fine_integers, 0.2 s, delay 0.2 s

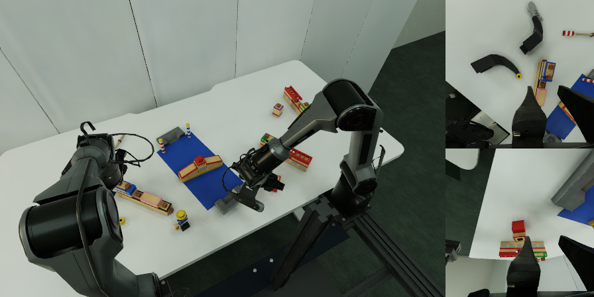R 178 -122 72, 31 -40 -86, 83 56 4, 57. L 308 289 155, 22 9 -97, 74 -66 11, 50. Camera -179 207 804, 55 -30 -78, -48 -88 0
17804,-12195,7182,12544,23233,-2940,5681,30754,28923,15505,28286,12905,3832,4977

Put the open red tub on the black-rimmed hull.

13678,-15798,6697,9533,21961,-4105,5804,30771,28935,15513,28291,12894,3850,4996
